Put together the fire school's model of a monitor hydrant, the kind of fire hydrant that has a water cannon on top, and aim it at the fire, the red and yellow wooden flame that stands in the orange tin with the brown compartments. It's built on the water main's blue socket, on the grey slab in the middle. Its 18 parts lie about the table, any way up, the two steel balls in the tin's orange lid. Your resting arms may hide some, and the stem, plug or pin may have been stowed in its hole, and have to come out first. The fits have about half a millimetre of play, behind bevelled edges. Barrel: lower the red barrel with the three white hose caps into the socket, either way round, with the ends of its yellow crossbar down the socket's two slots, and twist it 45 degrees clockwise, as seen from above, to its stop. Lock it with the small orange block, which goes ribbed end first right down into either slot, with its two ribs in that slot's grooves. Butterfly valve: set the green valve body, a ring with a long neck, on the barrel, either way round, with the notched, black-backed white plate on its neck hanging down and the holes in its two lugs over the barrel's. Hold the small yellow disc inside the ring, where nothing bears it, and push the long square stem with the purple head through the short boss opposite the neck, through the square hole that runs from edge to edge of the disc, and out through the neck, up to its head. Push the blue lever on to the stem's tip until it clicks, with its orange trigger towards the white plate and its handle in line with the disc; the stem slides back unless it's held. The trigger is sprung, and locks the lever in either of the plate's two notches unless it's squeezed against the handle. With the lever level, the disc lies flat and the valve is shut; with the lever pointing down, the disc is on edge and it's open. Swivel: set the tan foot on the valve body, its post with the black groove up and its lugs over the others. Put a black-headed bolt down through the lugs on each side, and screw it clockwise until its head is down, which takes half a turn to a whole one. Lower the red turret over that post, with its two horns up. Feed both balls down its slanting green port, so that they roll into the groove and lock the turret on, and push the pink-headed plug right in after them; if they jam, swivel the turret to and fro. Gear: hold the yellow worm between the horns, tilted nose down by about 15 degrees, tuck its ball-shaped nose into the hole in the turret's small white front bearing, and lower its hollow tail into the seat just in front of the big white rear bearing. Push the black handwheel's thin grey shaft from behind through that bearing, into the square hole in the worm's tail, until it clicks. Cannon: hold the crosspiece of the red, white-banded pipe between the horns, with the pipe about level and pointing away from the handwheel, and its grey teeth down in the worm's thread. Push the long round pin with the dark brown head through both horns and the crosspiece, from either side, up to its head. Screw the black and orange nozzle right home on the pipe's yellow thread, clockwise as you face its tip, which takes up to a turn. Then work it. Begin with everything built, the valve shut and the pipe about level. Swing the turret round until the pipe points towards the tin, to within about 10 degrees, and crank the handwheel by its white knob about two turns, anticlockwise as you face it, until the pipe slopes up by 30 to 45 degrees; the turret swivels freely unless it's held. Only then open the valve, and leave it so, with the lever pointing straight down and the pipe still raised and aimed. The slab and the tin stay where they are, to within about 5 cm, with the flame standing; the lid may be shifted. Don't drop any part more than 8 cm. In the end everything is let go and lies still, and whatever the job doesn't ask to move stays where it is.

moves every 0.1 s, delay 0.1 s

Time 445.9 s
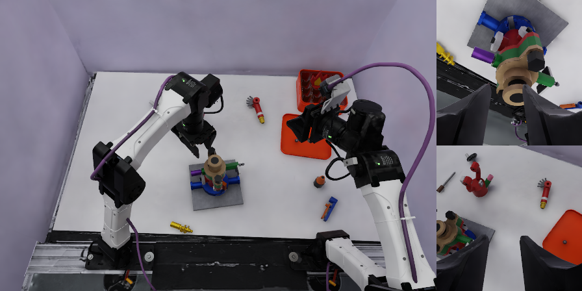C559 R552658366445532577583515554034 L489694361495600507573499568035

L517505525510494496500
L518504524510495496500
L518504523510496496500
L517504522510497496500
